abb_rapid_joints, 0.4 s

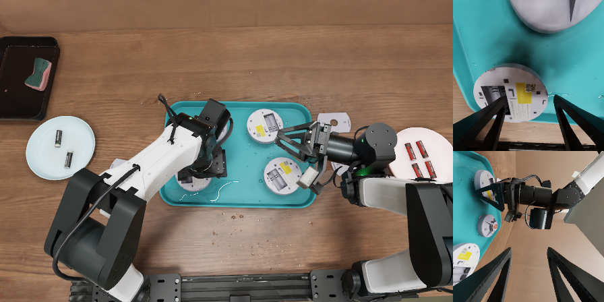R joints 1 98 26 71 -72 -98, 308 -82 185, 28 96 0, -12 4 99, 54. L joints -29 105 66 -51 0 -32, 275 95 45, -1 -1 -100, 5 -100 0, 69. Camera 63 35 809, 33 0 -94, -3 -100 -1
T_ROB_R: MoveAbsJ [1.2,98.4,26.0,71.5,-72.5,-97.9], vmax, fine, tool0;
T_ROB_R: g_MoveTo 53.6;
T_ROB_L: MoveAbsJ [-29.4,105.4,65.9,-51.1,0.2,-32.1], vmax, fine, tool0;
T_ROB_L: g_MoveTo 68.5;

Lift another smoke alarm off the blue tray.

T_ROB_R: g_MoveTo 54.5;
T_ROB_L: MoveAbsJ [-28.7,105.4,65.9,-51.1,0.2,-32.8], vmax, fine, tool0;
T_ROB_L: g_MoveTo 12.2;
